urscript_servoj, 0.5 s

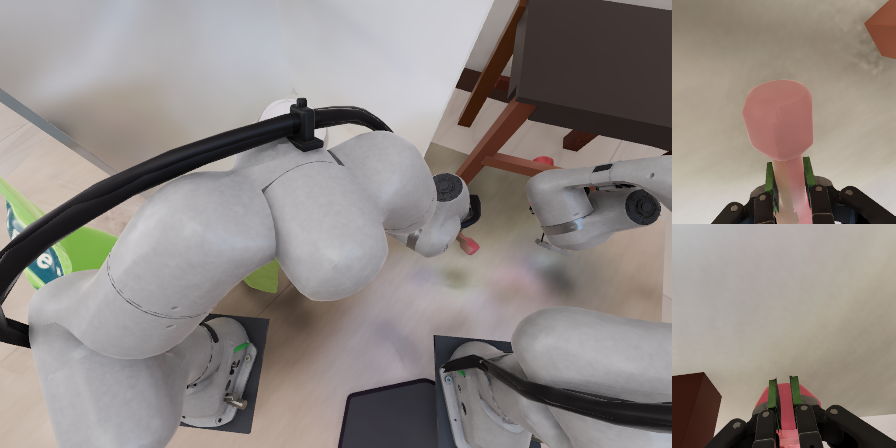R joints -57 47 27 -137 22 204 132, 467 -569 26, 39 -10 -91, 23 97 -1, 14. L joints -49 57 -11 -99 -20 177 -74, 379 -306 20, 8 -40 -91, 66 -67 34, 27. Camera 63 7 824, 36 6 -93, 9 -100 -3
servoj([-0.9887, 0.8184, 0.4688, -2.3902, 0.3852, 3.5590, 2.2963]) # right
rq_move(215) # right
servoj([-0.8553, 0.9925, -0.1881, -1.7362, -0.3528, 3.0922, -1.2982]) # left
rq_move(177) # left

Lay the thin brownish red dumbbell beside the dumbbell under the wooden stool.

servoj([-1.1028, 0.7755, 0.5325, -2.5359, 0.3077, 3.6261, 2.2819]) # right
servoj([-0.8492, 0.9574, -0.1908, -1.7728, -0.3568, 3.0927, -1.3042]) # left
rq_move(135) # left
